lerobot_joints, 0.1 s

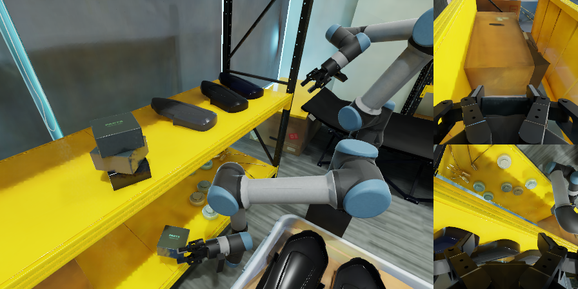R joints -207 -112 125 58 49 -61, 304 -70 867, 53 47 -70, -67 74 0, 85. L joints -156 17 80 -284 -58 -86, 395 718 377, 55 83 11, -6 -9 99, 58. Camera -26 1004 1231, 53 -64 -55, -77 -64 0
{"right_j1.pos": -206.6, "right_j2.pos": -112.5, "right_j3.pos": 124.7, "right_j4.pos": 57.6, "right_j5.pos": 48.7, "right_j6.pos": -61.2, "right_grip.pos": 100, "left_j1.pos": -155.9, "left_j2.pos": 17.3, "left_j3.pos": 80.0, "left_j4.pos": -284.3, "left_j5.pos": -57.5, "left_j6.pos": -86.4, "left_grip.pos": 68}

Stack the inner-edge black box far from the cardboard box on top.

{"right_j1.pos": -206.6, "right_j2.pos": -112.5, "right_j3.pos": 124.7, "right_j4.pos": 57.6, "right_j5.pos": 48.7, "right_j6.pos": -61.2, "right_grip.pos": 100, "left_j1.pos": -147.6, "left_j2.pos": 9.1, "left_j3.pos": 85.3, "left_j4.pos": -284.2, "left_j5.pos": -68.0, "left_j6.pos": -85.9, "left_grip.pos": 21}
